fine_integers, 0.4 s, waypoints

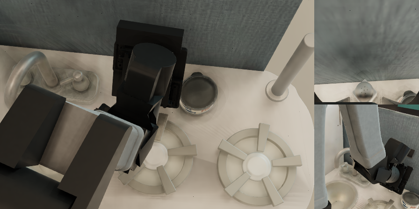R 326 -87 31, 79 -7 -61, -9 -100 -1, 58. Camera 13 -119 823, 32 2 -95, 7 -100 0
32568,-8693,3058,27924,-1383,13654,5814

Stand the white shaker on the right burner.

34037,-8954,4134,27621,-1152,14125,5832
